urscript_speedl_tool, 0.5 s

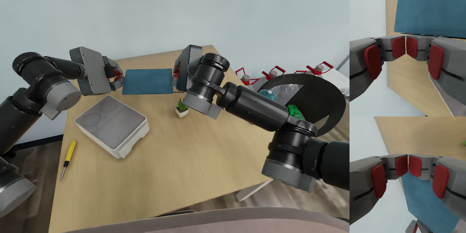R 6 481 624, -20 64 74, -13 73 -67, 5. L -248 483 612, 14 65 74, 17 72 -67, 6. Base. Head -7 52. Camera 672, 0 79 62, 100 0 0

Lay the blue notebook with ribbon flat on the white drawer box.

speedl(in_tool([0.000, 0.000, 0.000, 0.00, 0.00, 0.00]), a=5) # right
rq_move(242) # right
speedl(in_tool([0.000, 0.000, 0.000, 0.00, 0.00, 0.00]), a=5) # left
rq_move(240) # left
set_base([-0.035, 0.034, 0.043])
set_head([0.00, 0.00])
